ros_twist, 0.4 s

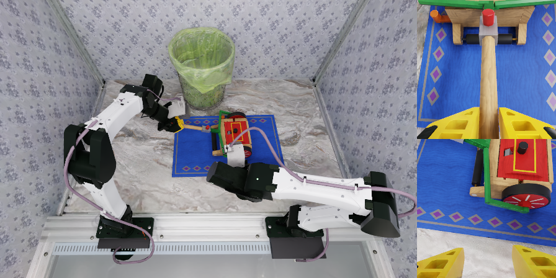R 175 -75 170, 66 11 -74, 15 -99 -1, 39. L 358 111 152, 5 -61 -79, -100 -6 -1, 14. Camera -112 -2 853, 50 0 -87, 0 -100 -1

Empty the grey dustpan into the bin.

right_twist: {linear: {x: 0.018, y: -0.011, z: 0.003}, angular: {x: -0.01, y: 0.00, z: 0.17}}
right_gripper: {position: 0.040}
left_twist: {linear: {x: -0.015, y: -0.008, z: 0.001}, angular: {x: -0.01, y: -0.01, z: 0.04}}
left_gripper: {position: 0.000}
